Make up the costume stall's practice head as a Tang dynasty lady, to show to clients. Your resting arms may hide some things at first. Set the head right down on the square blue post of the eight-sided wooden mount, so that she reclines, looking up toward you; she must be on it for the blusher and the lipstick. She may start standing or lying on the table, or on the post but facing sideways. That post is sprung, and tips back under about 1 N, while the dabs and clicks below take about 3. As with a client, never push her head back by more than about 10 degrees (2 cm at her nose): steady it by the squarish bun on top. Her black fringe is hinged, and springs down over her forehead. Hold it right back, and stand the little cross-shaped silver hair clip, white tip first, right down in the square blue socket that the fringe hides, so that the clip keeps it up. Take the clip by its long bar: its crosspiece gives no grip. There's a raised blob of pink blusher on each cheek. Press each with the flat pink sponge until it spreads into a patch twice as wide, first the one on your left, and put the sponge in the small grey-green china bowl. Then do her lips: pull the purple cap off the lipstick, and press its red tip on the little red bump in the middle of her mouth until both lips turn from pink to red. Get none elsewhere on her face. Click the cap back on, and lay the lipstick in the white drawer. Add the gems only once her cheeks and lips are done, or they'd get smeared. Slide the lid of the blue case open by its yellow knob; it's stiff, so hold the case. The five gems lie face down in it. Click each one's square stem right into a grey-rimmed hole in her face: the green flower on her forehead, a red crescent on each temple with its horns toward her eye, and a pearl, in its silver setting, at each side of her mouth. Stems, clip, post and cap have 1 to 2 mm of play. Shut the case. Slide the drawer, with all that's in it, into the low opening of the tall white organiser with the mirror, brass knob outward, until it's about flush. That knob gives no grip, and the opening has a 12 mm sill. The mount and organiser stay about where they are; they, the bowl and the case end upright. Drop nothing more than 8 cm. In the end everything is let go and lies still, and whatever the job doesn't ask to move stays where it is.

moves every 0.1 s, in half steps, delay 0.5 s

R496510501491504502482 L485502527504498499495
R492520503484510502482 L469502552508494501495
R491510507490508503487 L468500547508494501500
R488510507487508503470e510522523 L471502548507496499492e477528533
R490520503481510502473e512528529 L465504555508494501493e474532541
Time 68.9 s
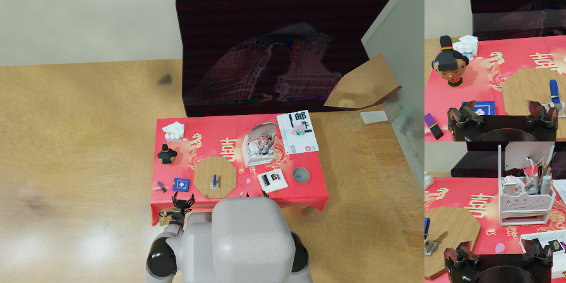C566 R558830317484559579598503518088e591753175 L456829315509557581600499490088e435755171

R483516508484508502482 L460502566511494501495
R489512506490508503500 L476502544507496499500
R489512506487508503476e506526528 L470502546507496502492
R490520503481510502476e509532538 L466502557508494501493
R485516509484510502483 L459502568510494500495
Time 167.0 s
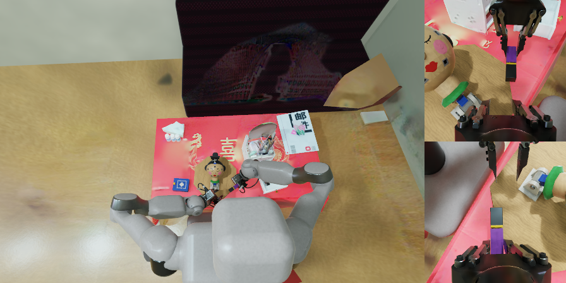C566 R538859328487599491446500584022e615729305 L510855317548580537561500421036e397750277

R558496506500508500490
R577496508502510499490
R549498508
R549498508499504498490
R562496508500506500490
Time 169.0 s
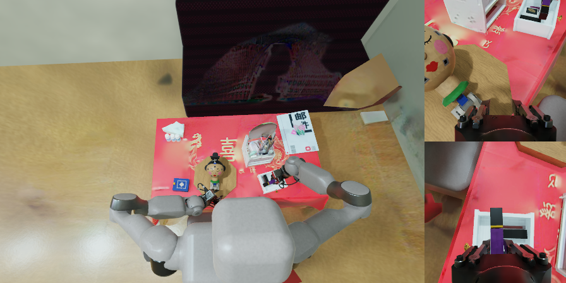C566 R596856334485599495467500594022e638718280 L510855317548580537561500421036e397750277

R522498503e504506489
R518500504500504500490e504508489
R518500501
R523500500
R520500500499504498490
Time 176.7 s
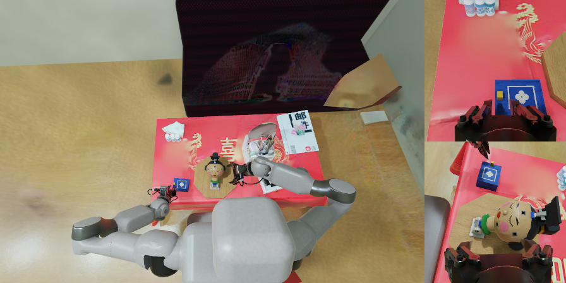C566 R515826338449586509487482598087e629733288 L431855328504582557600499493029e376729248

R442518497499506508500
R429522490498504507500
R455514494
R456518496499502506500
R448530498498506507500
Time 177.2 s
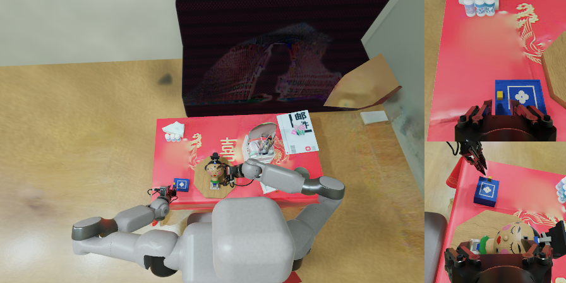C566 R501827337444582511492481598087e622739292 L431855328504582557600499493029e376729248

R436538489496504508500
R459526496
R463530498498504504500
R452538497498506504500
R442546487496504505500e452530510
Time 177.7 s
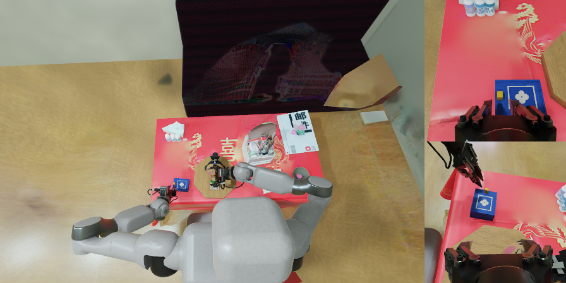C566 R486832335440579512496483598087e614748294 L431855328504582557600499493029e376729248

R464532495e467514510
R469538496498502501500
R458544498498504504500
R447552488496504505500
R468538495
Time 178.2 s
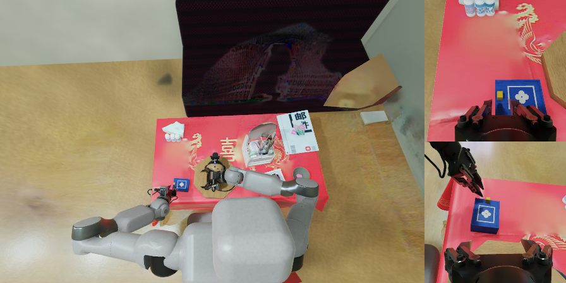C566 R472840333436576512501485599087e604757295 L431855328504582557600499493029e376729248

R471536495498502504500
R468536497
R469536493498504501500
R475528497
R479524496500502503500
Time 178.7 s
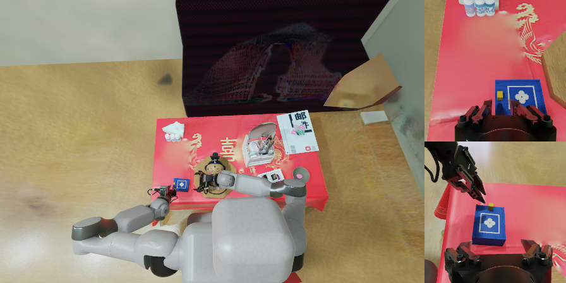C566 R462850332434574512503487599087e594763295 L431855328504582557600499493029e376729248

R484516499
R490516497
R489512499498500501500
R489512499
R490514497
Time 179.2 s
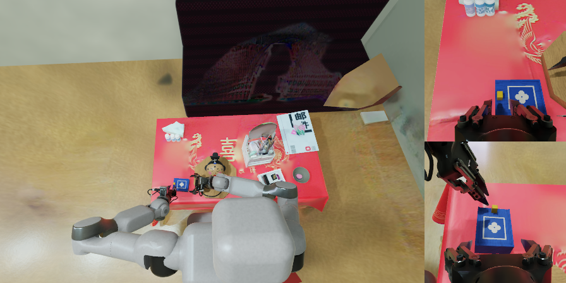C566 R454857331432572513506488599087e586768294 L431855328504582557600499493029e376729248

R489512496
R491510495500502500500
R496506498
R498502497
hold
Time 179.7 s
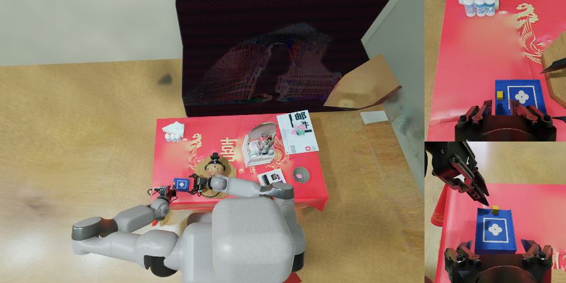C566 R452860331431571513507488599087e583769293 L431855328504582557600499493029e376729248

hold
R500514503 L500514510
R499524506 L501526517
R503524510 L504530522
R503516513 L503530523
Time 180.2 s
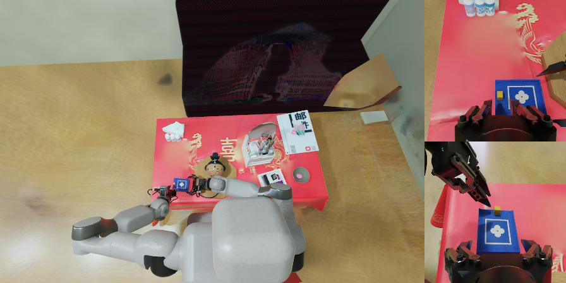C566 R451861330431571513507489599087e581770293 L431855328504582557600499493029e377730249

R501512512 L502522519
R499512506 L501514514
R501514502 L501508512
R502514499 L502506509
R501516494493498501500 L502504506
R498516491486498501500 L504502505
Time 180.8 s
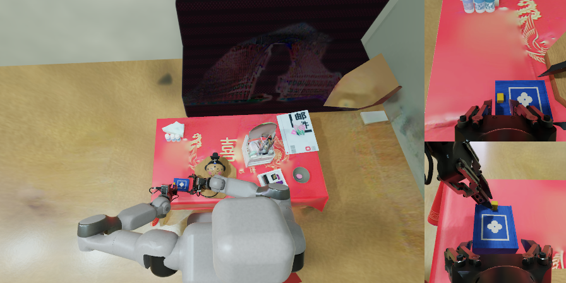C566 R451865333431571513508489599087e579771293 L431862332504582557600499493029e379734251

R500512497486500501500 L504500505
R501508502488500501500 L502498503
R501506502493500501500 L502498503
R500504503 L502498503
R498500501498500501500 L502498503
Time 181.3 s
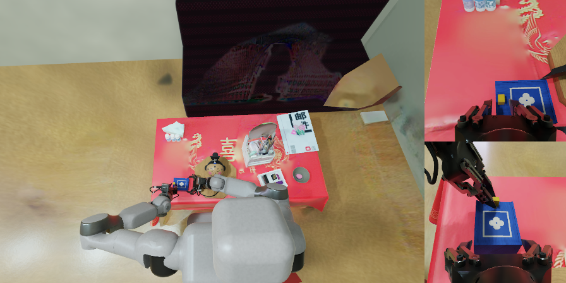C566 R451869332431572509507494600087e577771293 L431864334504582557600500493029e379736252

L502498503
R498498501498500501485 L502500503500500500479
R497498500498500501485 L503500500500500500479
R498498501500500500489 L503500500500500500486
R498498501500500500491
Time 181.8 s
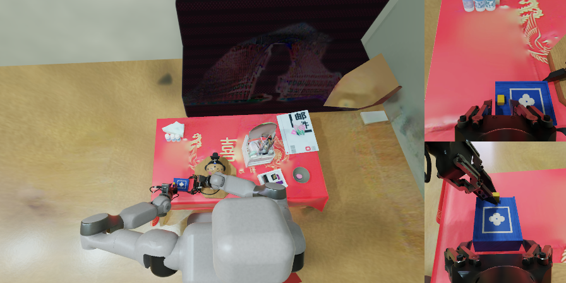C566 R451871332430572505507500600087e575771294 L431864334504582557600500493029e380736252

R498498501500500500491
R498498501500500500491
L477500503500500500504
L452500504
L427500506
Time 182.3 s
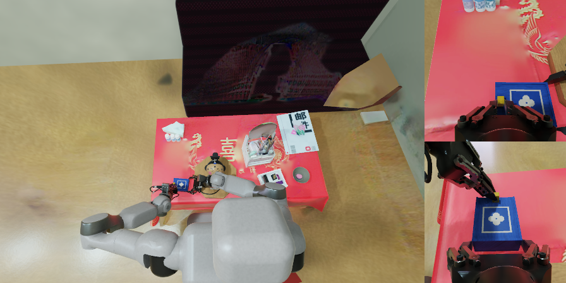C566 R451871332430572504507501600082e575771294 L431864334504582557600500493012e379735252

L419500507
L441500505
L452500504
L455500504
L450500504
L457500503
L468500502
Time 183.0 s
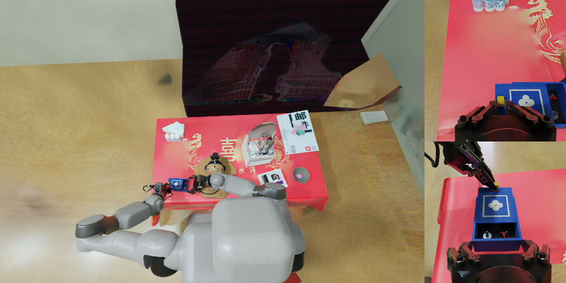C566 R451870332430572504507501600082e575771294 L420864335505582557600499493012e377731250

L471498502
L471498502
L471500502e497498487
L471500502e499500488
L472500499
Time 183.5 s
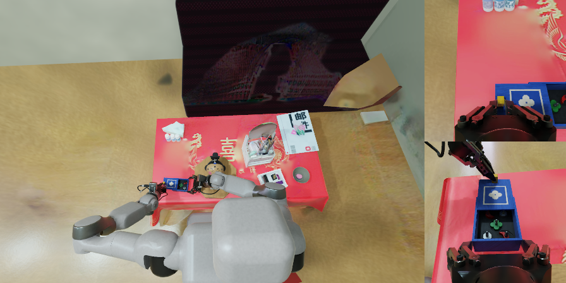C566 R451870332430572504507501600082e575771294 L413864335505582557600499493012e377729249

L474500500
L482500499
L486502498
L486502498
L488500497
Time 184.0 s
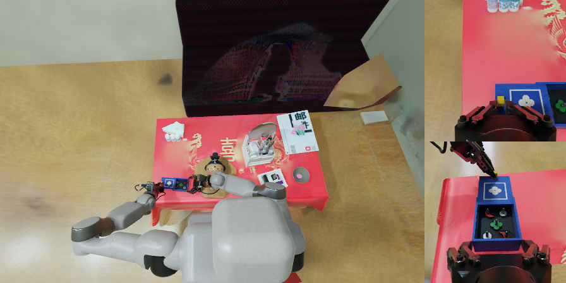C566 R451870332430571504507501600082e575771294 L409864336505582557600498493012e376729248

L489500499
L489500499
L489500499
L489500499
L489500499
L489500499
L492500499
L494500499
L497500500
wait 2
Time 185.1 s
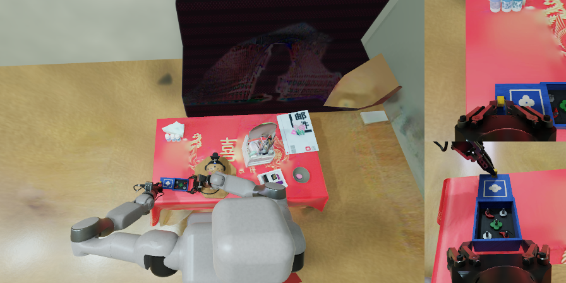C566 R451870332430571504507501600082e575771294 L408864336505582557600499493012e376728247

hold
L500502500500500500520
L502502499500500500520
L504500499500500500515
L512500499
R497498500500500500514 L515482486
R497498500500500500507 L512464473
R497498500500500500506 L537460476490502497482
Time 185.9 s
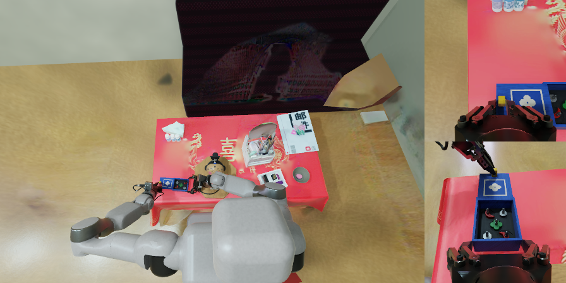C566 R451870332430572504507501600082e575771294 L406864336503582557600500494028e376728247

L566466487479502499482
L563472507488504497487
R502494499 L565484518489504496500
R506490498 L571504510477502500500
R508490501 L578498523482502496500
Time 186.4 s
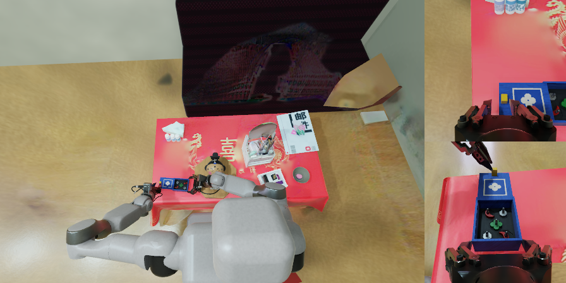C566 R451871332431572504507501600087e575771294 L406859331502584554600501495026e375725246

R510488503 L577506524482502496500
R510486503 L567520514480502500500
R510490503 L566518520486504498500
R510488503 L547514514489502499500
R512484503 L534514511490500500500
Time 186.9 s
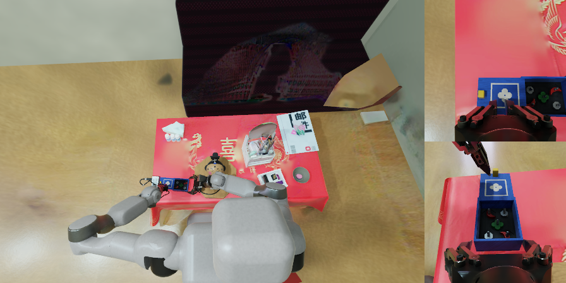C566 R452869331431572504507501600087e577771294 L422857332502593536600500494013e377729252

R514482505 L527506509
R512482503 L516500505
R513482500 L508500501
R514482502 L508500501e499488516
R511486501 L508498501e499484518
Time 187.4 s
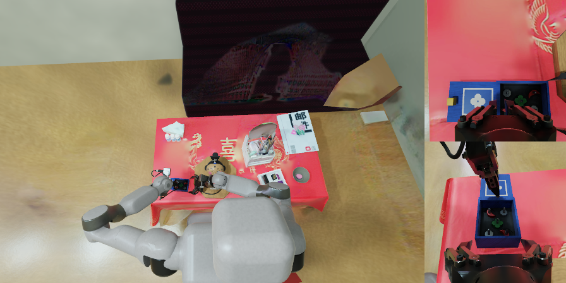C566 R455867331431572504507501600087e581770294 L432862334501597525600501494013e381736260

R508488501 L508498501
R508488501 L508498501
R510486503 L510500500
R511486504 L511498501
R510488503 L510500500e501488514
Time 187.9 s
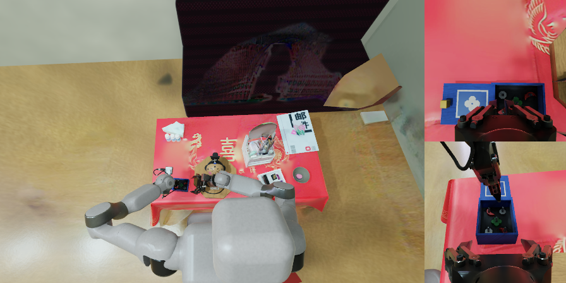C566 R458863331431572504507501600087e585768294 L433862335501597524600501494013e383737263

R504492502 L510500500e501488514
R501496502 L508498501
L510498500
L510500500
L510500500
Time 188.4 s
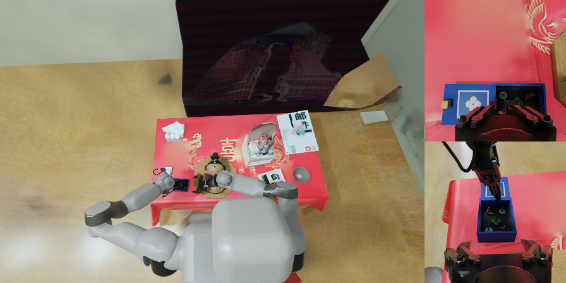C566 R461861331431572504507501600087e588767294 L433862335501597524600500494013e382735264

L508500501
L508500501
L507500499
L507500499
L508500501
L508500501
L507500499
L507500499
L507500499
R508472491500502510460 L511514504
R518446484499504521460 L513528507
R515462483499504516460 L510524503
R514460482499502516472 L504520499
R520442480497502522484 L504518502
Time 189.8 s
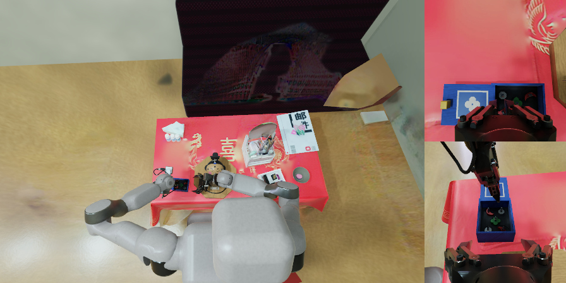C566 R461860331431572504507501600087e591767293 L433862335501597524600500493013e383735266

R534440481496504524493 L506522501e508502517
R538444481491504525500 L506522501e509500518
R545448483488502527500 L504520505
R545462493490502520500 L504516505
R549472498486500518500 L503508500
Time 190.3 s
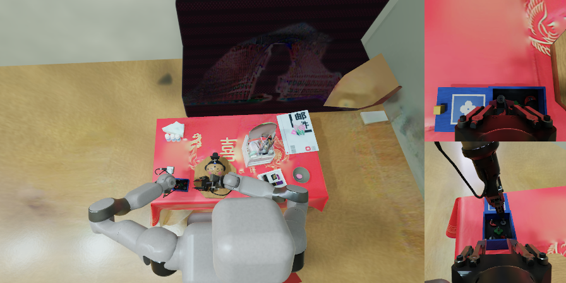C566 R466848328420559506510503599032e601765288 L435867337502597525600500493013e385737268

R554468498483498524500e528496468 L503504498
R555484505488502517500e522500470 L505502496
R558488506485502517500 L505502496499502498488
R560480502480498520500 L505502496499502498488e501492512
R557490511485500514500 L502502499500502500494e501490512
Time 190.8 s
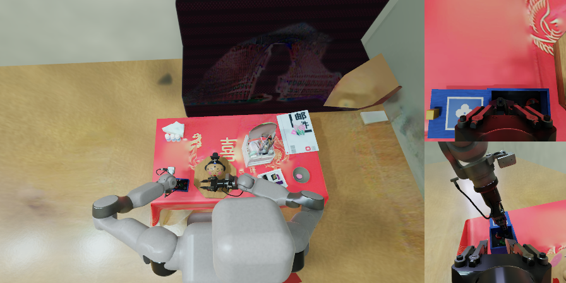C566 R476834324408540502509516598031e613762280 L435871338501597525600500493013e386738271

R556492507485500517500
R562482505482500522500
R553496507486502511500
R538500506491500507500 L503492498
R527494502492498509500e495510491 L503480498
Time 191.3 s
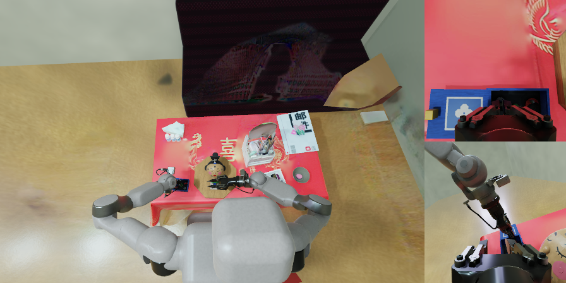C566 R490828325403524496504531595031e618760275 L435871338502597525600500493004e386737271

R518502504495502504500 L503458500
R506504501 L502440503
R499504498 L514428505501502494497
L524426502500504490497
L520446502501504492497
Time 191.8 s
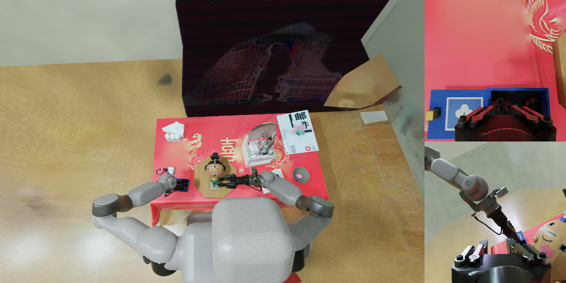C566 R502823326401509493497541591031e619760273 L435870337502597524600500492004e385735271

L537462499501508484497
L560466489499512476497e490472497
L546470494500508480497e493474501
L545472493498510478497
L560468489498512474497
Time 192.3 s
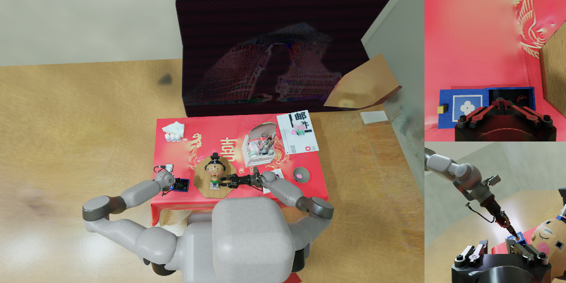C566 R502824326401509494498542591031e619761272 L437855337506597524599496491004e381728268

L542474492498510481497
L546472494498510478497
L557468491499512473497
L539476495500508480497
L539476495498508481497e501486512
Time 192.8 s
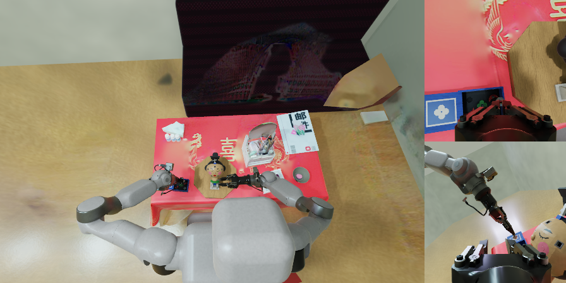C566 R502824326401509494498542591031e619761272 L451848334529594520595475481004e379724266

L555468493498512474497e504488518
L542476495498510481497
L540478497499510483497
L557470491498512474497
L544476494500510480497
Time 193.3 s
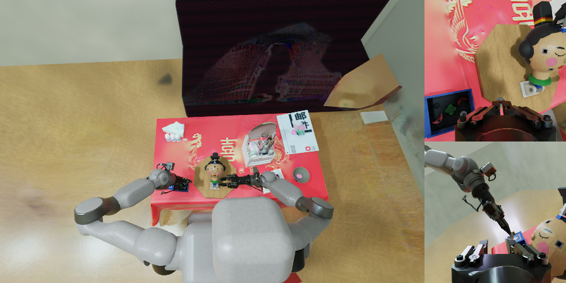C566 R502824326401509494498542591031e619761272 L464842332549586515586456474004e379723266

L541478494500510480497
L554472488498512474497e511502527
L545480493498508481497e512498529
L535484496499508486497
L536480495498508484497
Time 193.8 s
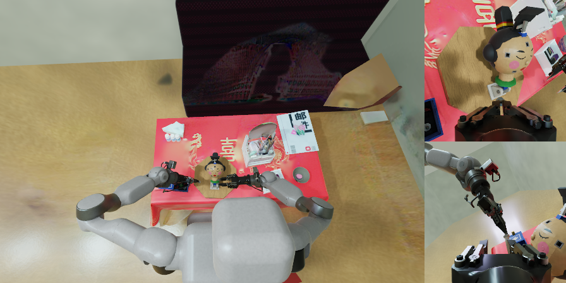C566 R502824326401509494498542591031e619761272 L477835330566574508572440466004e380722270

L532484495499506486497
L525488496499504488497
L519492495498504491497
L513494497e507494515
L512494499500502497497e505490516
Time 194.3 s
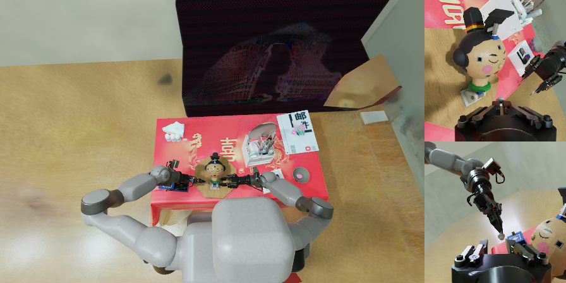C566 R502824326401509494498542591031e619761272 L489829328579561501557427462004e383723274

L513492497501504494497
L516490498499504493497
L513494497499502496497
L514494495499502496497
L512494496
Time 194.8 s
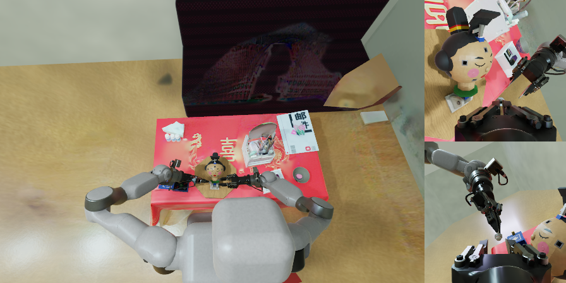C566 R502824326401509494498542591031e619761272 L493827327583556498551423461004e384724277

L506498498
Le503494508
Le503494508
hold
hold
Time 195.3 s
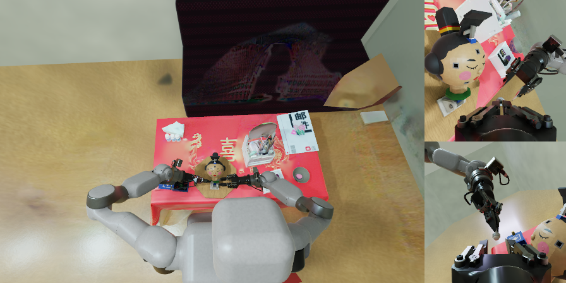C566 R502824326401509494498542591031e619761272 L496825327585552496547421460004e385724279

hold
hold
hold
hold
R489502499500500503493
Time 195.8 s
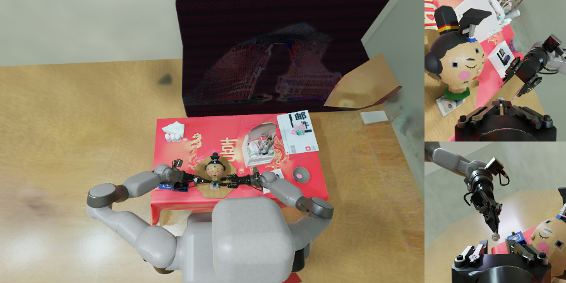C566 R502824326401509494498542591031e618762272 L496825326585552496546421460004e386724280

R480502498500500503493
R479502496500500503495
R483502498
R488502497
R489502496
R488502497
R485500497
R489500496
R492500496
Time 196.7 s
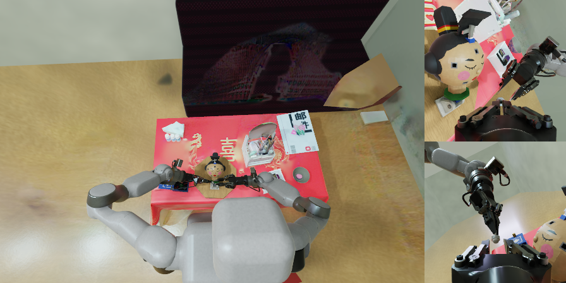C566 R498824326400507494498543590024e616763273 L496825326585552496546421460004e386723280

R496500498500500500485
R498500497500500500485
R499500496500498500490
R500500497500500500495
R502500499500500500495
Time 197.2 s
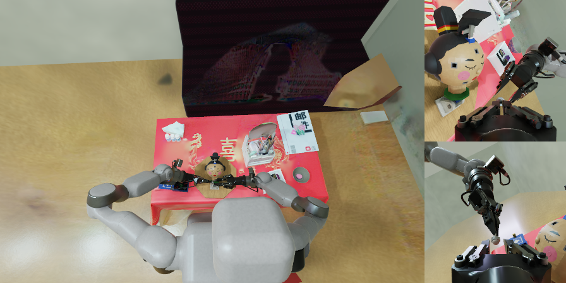C566 R495825326400508495498543590024e615764273 L496825326585552496546421460004e386723280

R499500498500500500495
R500500500500500500504
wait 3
L500500500500500497514
L500500500500500497509
L500502500500500500506
L498504501
L497504502
L497504502
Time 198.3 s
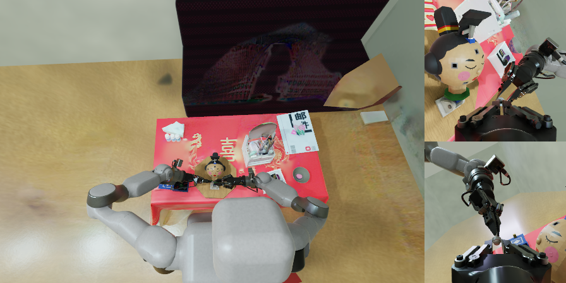C566 R495825325400507495498543590015e615764273 L496825327586551496546421460006e386724280

L474490515
L451476528500498503500
R503502500494504499500 L453486557499492506530
R506506501488508497500 L472506572498490507530
R507506499485510497500 L483514576496490505521
R503500500490506500500 L486510554498494504505
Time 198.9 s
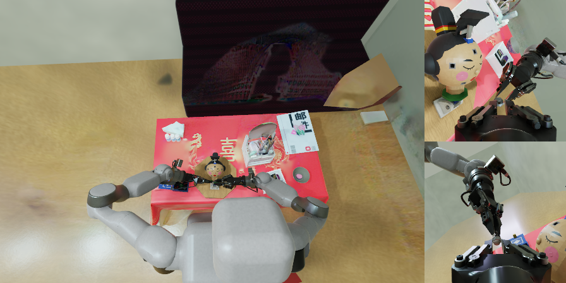C566 R495825325400507495498543590015e616764273 L496824326586551495545420460013e386723281

R503498500487508500500 L485510555499492506516
R506502505483512498500 L483514566498490507515e524494537
R508504501480514498500 L482514578498490507510e530494545
R503500500487508500500 L485512552499494506500
R502498499487508500500 L485514552498494504500
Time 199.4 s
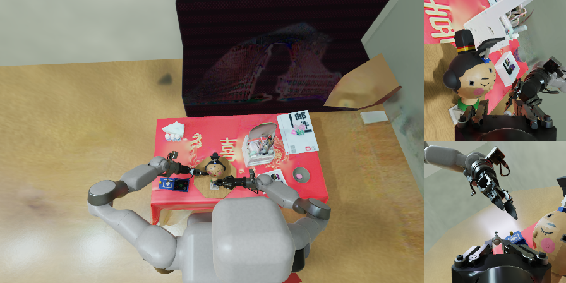C566 R496826326400509499504550586015e617763271 L489823340585553499549420465042e388722284

R506500505483512498500 L485518562495492506500
R508504501480514498500 L486518577496490508500
R503500500486508498500 L488512553498494504500e530492535
R502500499486508498500 L493516553497494502500e539494541
R506500505483512498500 L495526562494492505500
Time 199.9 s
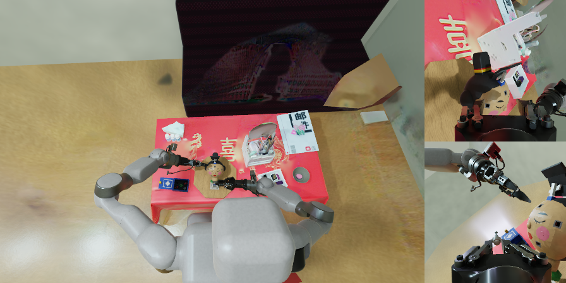C566 R497828327401512508514562577015e620762267 L487825354583556503554421471057e394722291

R508502501480514498500 L501526573494492505500
R503498500487508500500 L496520546497494502500
R503498500486508498500 L519524521497498500500
R506502505479514496500 L544534504494500495500e555522531
R506502501480514498500e508500474 L556534500492502493500e563522535
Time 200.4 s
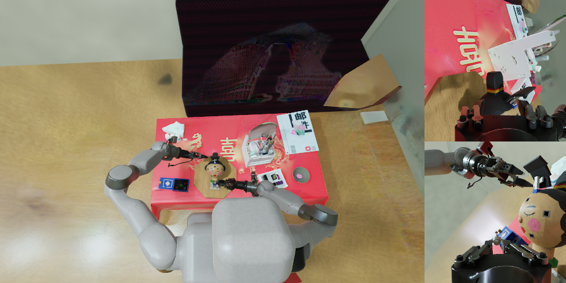C566 R500830328403518517525574563015e623761264 L488828371581558505558421479057e404724301

R506502501478516497500e508500471 L539542495
R508504504473520498500 L526538498
R504498502482512499500 L519528495
R506500501480512498500 L513518497
R511504507474518495500 L508516501e519496511
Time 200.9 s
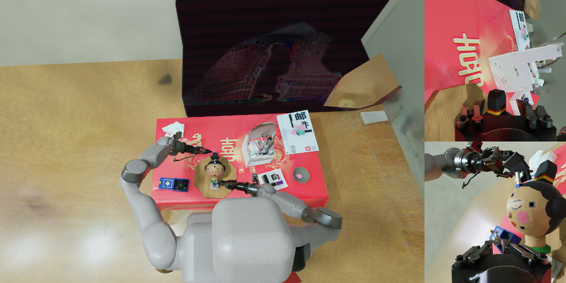C566 R501832328406524523532581549015e626759260 L497833375584554503554418482057e413729307

R508506501469520496500 L506514498e518492514
R508504501469522496500 L499512496
R510504503471520495500 L494504502501500502481
R508502504472518496500 L495502504501500502481
R504498505484510499500 L495504504501500502487
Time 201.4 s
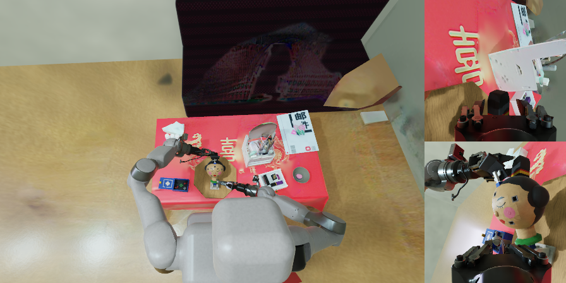C566 R504834330411534531542588524015e628758255 L503838374584554503554418483057e420732310

R498498507 L495504504e513488510
R496500511497502500500 L495504504e515484513
R495500516 L494504502
R494498518498502501500 L494502502
R497500515e490512497 L492502503
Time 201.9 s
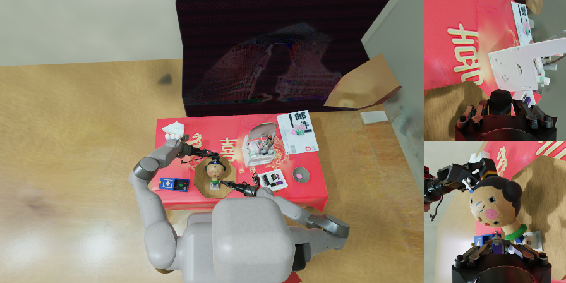C566 R507837331418545536547588495015e629758253 L503839373584555503554418483041e422731311

R499500508e494508495 L494502502
L494502502
L495502504e506494505
L494502505e506494505
L494504502
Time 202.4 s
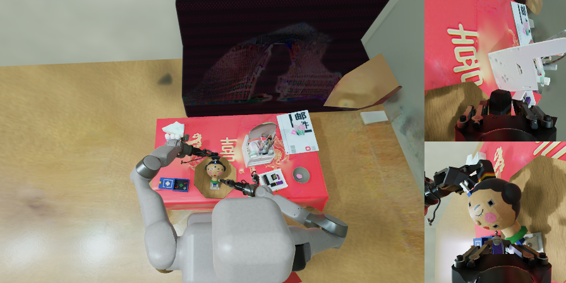C566 R506837334419546536547588493015e628759254 L503839373584555503554418483041e424729313

L494502502
L495502504
L495502504
L494502502
L494502502
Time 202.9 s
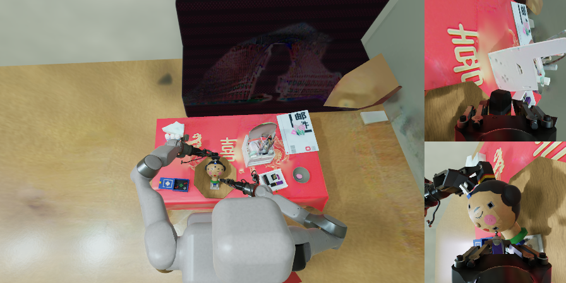C566 R506838334419546536547588492015e627760253 L503839373584555503554418483041e425728313

L495502504
L495504504
L494502502
R501500502501504502500 L492502503
R500500503504506502500 L494502505
R500500500504506502500 L495502504
R500498503504504502500 L495504504
R500498503504504502500 L495504504
R501500504505506504500 L495502504
R500502503 L494502502
R499504506 L494502502
R499502511 L495502504
